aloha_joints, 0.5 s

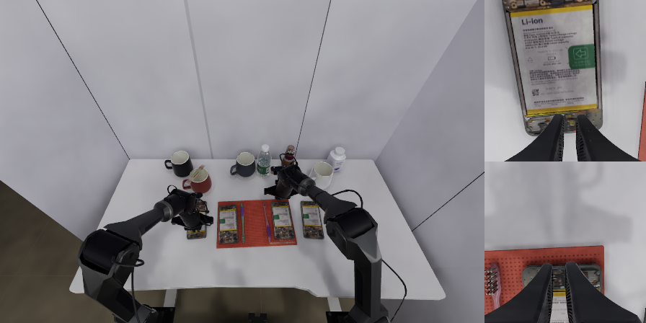R joints 24 119 -92 -7 54 27, 429 -122 45, 22 2 -98, 1 -100 -1, 10. L joints -21 96 -57 1 50 -24, 290 202 41, 6 -2 -100, 3 -100 2, 9. Camera -87 7 853, 66 3 -75, 2 -100 -2
[-0.364, 1.680, -0.989, 0.018, 0.878, -0.426, 0.09, 0.417, 2.079, -1.611, -0.120, 0.942, 0.471, 0.10]

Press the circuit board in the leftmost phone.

[-0.364, 1.674, -0.987, 0.018, 0.872, -0.426, 0.00, 0.418, 2.079, -1.616, -0.120, 0.942, 0.471, 0.00]
